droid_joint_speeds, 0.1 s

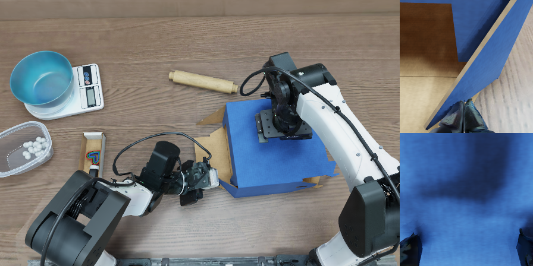R joints 18 101 83 -74 0 13, 301 -162 139, -3 1 -100, 6 -100 -1, 69. L joints -30 100 24 29 45 35, 213 -10 33, 6 -85 -53, -100 -9 3, 0. Camera 26 22 900, 36 0 -93, -2 -100 -1

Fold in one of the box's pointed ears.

[0.00, 0.00, 0.01, -0.01, 0.00, 0.00, 0.24, -0.26, 0.28, 0.37, 0.09, -0.15, -0.24, 1.00]
